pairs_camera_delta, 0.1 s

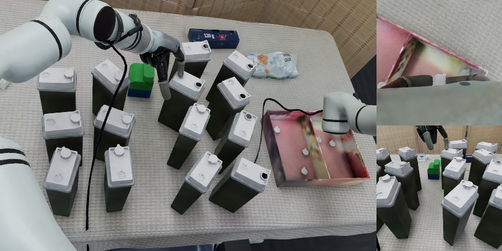R 435 -8 1077, -42 20 89, 80 -38 46, 16, tips -12 99 114, -29 113 142, -31 81 89, -41 86 70, -56 84 59. L -35 -92 801, 32 83 47, 24 -55 80, 94, tips -11 71 140, -2 152 148, 13 80 96, 28 85 79, 41 88 64. Camera 853, 25 -49 -83

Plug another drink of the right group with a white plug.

R: position x=+3 y=-5 z=-5 rotation rx=+0.3 ry=+0.2 rz=+0.2 grip=-15 thumb thumb_x=+0 thumb_y=+0 thumb_z=+1 index index_x=+0 index_y=+0 index_z=+0 little little_x=+0 little_y=+0 little_z=+0 | L: position x=-4 y=+3 z=+2 rotation rx=-0.3 ry=-0.4 rz=+0.3 grip=+1 index index_x=+0 index_y=+0 index_z=+0 little little_x=+0 little_y=+0 little_z=+0
